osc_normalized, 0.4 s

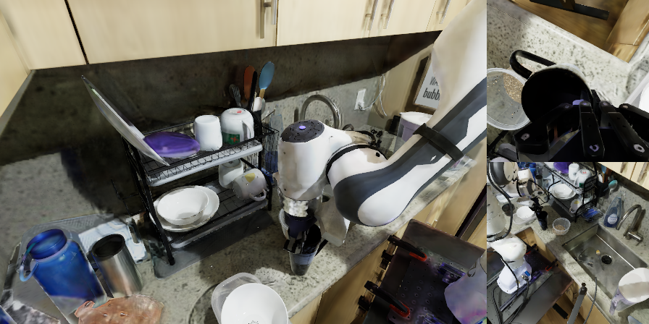R 384 203 302, -1 -14 -99, -18 97 -14, 8. Camera 214 589 803, 58 -63 -52, -75 -67 -2

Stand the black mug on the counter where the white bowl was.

[0.000, 0.001, -0.005, 0.000, 0.000, 0.000, 1.00]
